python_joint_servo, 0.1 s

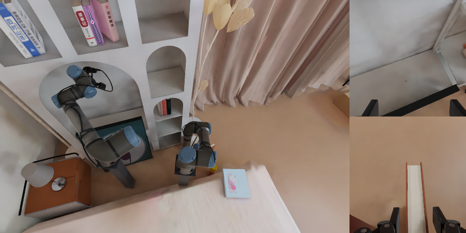R joints -90 -208 -80 45 59 46, 442 -581 243, 38 -54 -75, -82 -58 0, 45. L joints -46 -54 -111 -84 73 40, 373 375 1215, 46 1 -89, 2 -100 0, 88. Camera -476 -264 2142, 57 5 -82, 9 -100 0
right.servo_j([-1.575, -3.635, -1.396, 0.789, 1.025, 0.807])
right.gripper.move(0.045)
left.servo_j([-0.796, -0.943, -1.937, -1.474, 1.276, 0.697])
left.gripper.move(0.088)

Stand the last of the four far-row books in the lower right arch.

right.servo_j([-1.580, -3.645, -1.374, 0.780, 1.029, 0.801])
right.gripper.move(0.044)
